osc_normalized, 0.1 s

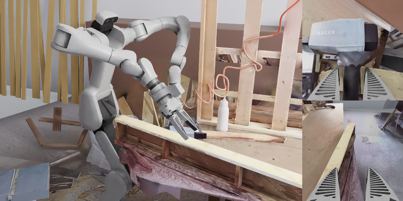R 468 -273 257, 68 2 -73, 3 -100 0, 87. L 185 153 32, 14 -25 -96, -87 -50 1, 77. Base. Camera 983 -1493 877, -47 81 -34, 87 50 0

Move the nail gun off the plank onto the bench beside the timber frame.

[0.000, 0.000, 0.000, 0.000, 0.000, 0.000, -0.47, 0.005, 0.002, -0.001, 0.003, -0.004, -0.001, -0.19, 0.000, 0.000, 0.000]
